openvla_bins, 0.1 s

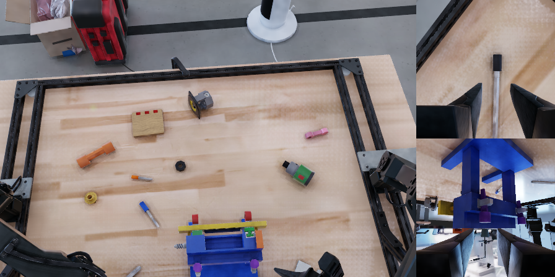R 124 263 689, -63 -26 73, -66 67 -33, 27. L -244 341 743, -19 59 79, -69 -65 32, 31. Camera 904, -1 -44 -90

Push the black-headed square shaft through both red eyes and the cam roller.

128 128 128 128 128 128 88 124 132 134 128 128 130 96
